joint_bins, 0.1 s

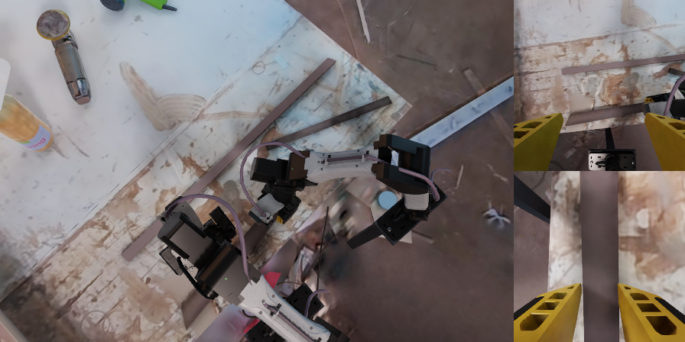R joints 41 110 68 -37 -25 -54, 234 74 32, -15 44 -89, 98 16 -9, 38. L joints 11 76 97 -83 6 10, 273 269 317, 49 0 -87, 0 -100 0, 91. Camera 93 246 1276, 20 -17 -97, -64 -77 0

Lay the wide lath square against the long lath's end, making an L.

128 129 127 128 128 128 0 128 128 128 128 128 128 251
